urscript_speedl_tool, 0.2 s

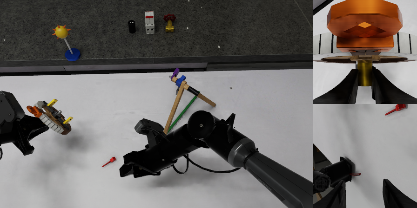R -66 553 106, -73 64 -23, 64 76 11, 40. L -316 548 234, 53 69 48, 66 2 -75, 16. Camera 710, 0 88 48, 100 0 0

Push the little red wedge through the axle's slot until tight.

speedl(in_tool([0.003, 0.003, 0.037, -0.09, -0.09, -0.69]), a=5) # right
rq_move(154) # right
speedl(in_tool([0.003, 0.000, 0.001, 0.00, 0.00, 0.00]), a=5) # left
rq_move(255) # left
